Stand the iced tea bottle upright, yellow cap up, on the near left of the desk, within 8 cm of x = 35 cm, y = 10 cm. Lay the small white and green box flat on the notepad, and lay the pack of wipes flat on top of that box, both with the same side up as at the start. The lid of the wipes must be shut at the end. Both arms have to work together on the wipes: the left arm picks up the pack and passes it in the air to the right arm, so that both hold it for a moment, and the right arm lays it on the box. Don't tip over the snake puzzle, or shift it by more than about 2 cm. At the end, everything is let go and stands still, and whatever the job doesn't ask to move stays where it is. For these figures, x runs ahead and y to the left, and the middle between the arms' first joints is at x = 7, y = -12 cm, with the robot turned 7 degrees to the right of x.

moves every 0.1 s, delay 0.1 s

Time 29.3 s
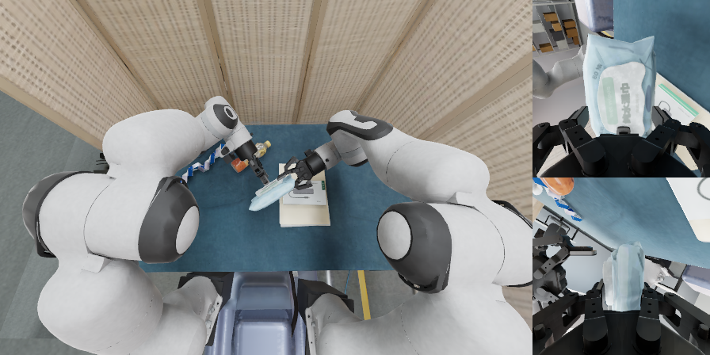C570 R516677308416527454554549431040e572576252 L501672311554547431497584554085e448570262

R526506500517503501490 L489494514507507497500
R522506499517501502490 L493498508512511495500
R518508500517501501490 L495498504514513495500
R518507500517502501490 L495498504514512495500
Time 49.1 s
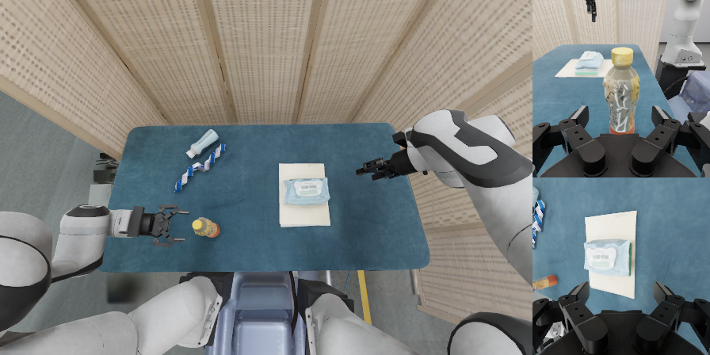C570 R587663311450587500587550499085e570553216 L431681270593537500500500400085e416554229

hold
hold
hold
hold
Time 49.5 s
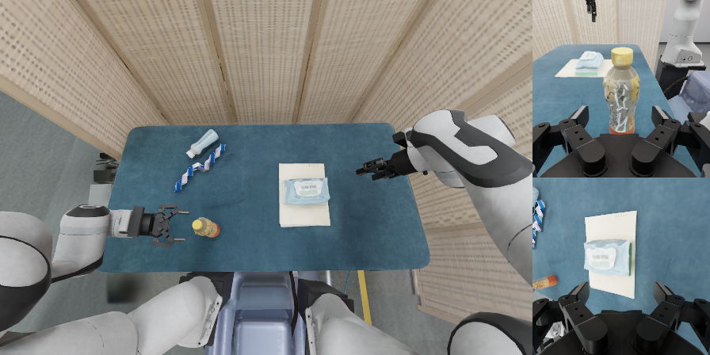C570 R587663311450587500587550499085e570553216 L431681270593537500500500400085e416554229

done
